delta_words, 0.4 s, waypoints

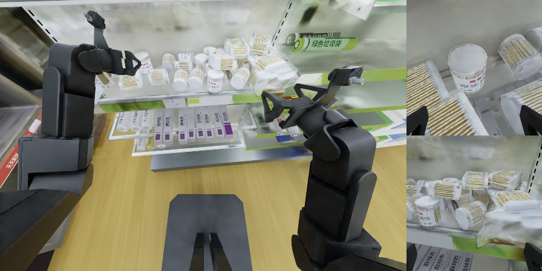R 207 220 260, -29 8 95, 96 0 29, 99. L -274 246 450, 21 49 85, 97 2 -25, 85. Base. Camera 343, 0 87 50, 100 0 0

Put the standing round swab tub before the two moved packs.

R right 0 tipaway 0 L left 8 down 1 away 33 tipnear 5 cw 18 tipleft 1 open 1 B500500500
